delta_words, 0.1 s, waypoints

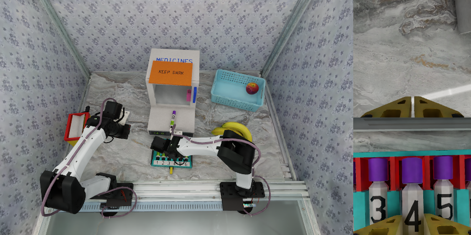R -7 933 357, 3 91 42, 100 0 -6, 15. L -253 838 405, 8 94 33, 98 0 -22, 0. Camera 978, 0 86 50, 100 0 0

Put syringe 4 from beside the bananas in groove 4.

R away 3 tipleft 1 close 15 L up 1 tipaway 0
